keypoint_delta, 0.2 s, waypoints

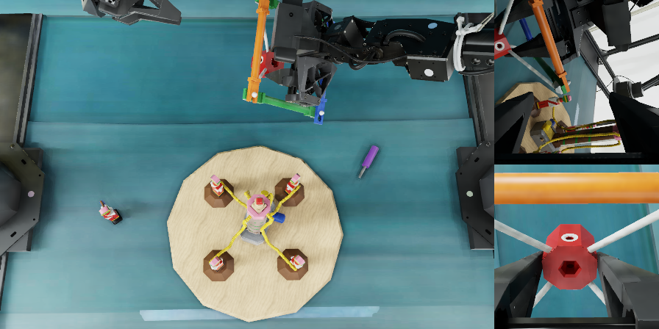R 46 649 370, -62 73 28, 13 -26 96, 42. L -98 511 365, 95 24 -18, 13 -87 -48, 60. Camera 775, 1 96 28, 100 -1 0

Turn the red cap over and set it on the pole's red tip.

R502493491469462524472462502 L500500500501496498499504502
